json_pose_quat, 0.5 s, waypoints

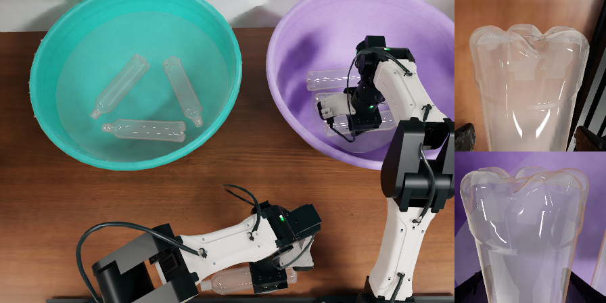R 436 -266 37, -5 -1 -100, 100 8 -5, 49. L 81 -32 31, -28 -4 -96, -95 -15 28, 69. Camera 19 34 900, 37 1 -93, -1 -100 -2
{"right": {"position": [0.436, -0.266, 0.037], "rotation": [0.015, -0.676, -0.736, 0.021], "gripper": 0.049}, "left": {"position": [0.081, -0.032, 0.031], "rotation": [0.106, 0.754, -0.642, -0.094], "gripper": 0.069}}

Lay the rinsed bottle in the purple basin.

{"right": {"position": [0.440, -0.267, 0.036], "rotation": [0.002, -0.676, -0.736, 0.015], "gripper": 0.007}, "left": {"position": [0.078, -0.031, 0.024], "rotation": [0.106, 0.754, -0.640, -0.098], "gripper": 0.070}}
